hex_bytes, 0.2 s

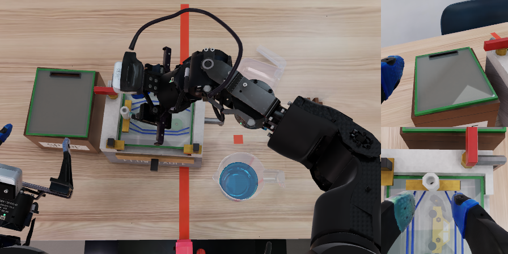R -99 725 262, -65 76 4, 7 0 100, 31. L -254 696 200, 23 1 97, 97 11 -23, 91. Camera 896, 0 96 29, 100 0 0

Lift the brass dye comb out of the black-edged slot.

7FB7F0875800800800A918008008008008008000C7
